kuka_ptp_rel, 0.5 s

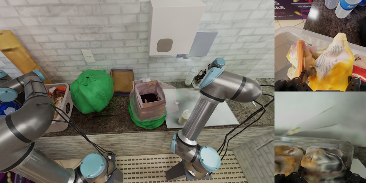R joints 56 -58 92 -139 -81 -34, 688 -564 84, 30 0 -95, -2 100 -1, 82. L joints 129 -71 86 -104 -90 109, 386 801 208, -1 -1 -100, 94 34 -1, 77. Camera -116 73 967, 62 -2 -78, -4 -100 -1

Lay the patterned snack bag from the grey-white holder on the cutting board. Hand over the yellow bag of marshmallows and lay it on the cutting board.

R: PTP_REL {A1 0.01, A2 -1.11, A3 -0.65, A4 1.49, A5 0.00, A6 0.02}
R: GRIP(71.0)
L: PTP_REL {A1 0.02, A2 -0.36, A3 -1.15, A4 1.44, A5 0.00, A6 0.03}
L: GRIP(64.8)
